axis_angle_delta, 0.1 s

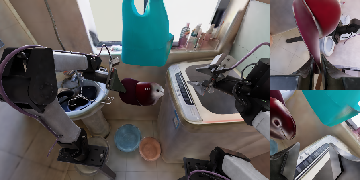R 285 -181 726, 63 77 -7, 69 -52 51, 60. L 272 127 624, 10 -93 -35, -53 -35 77, 12. Camera -107 5 1034, 68 11 -73, 13 -99 -3

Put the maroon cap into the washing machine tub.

right position: -1.7 4.5 -3.8; rotation: -0.05 0.04 1.00 12.3; gripper: 6.0
left position: 0.0 0.0 0.0; gripper: 0.0
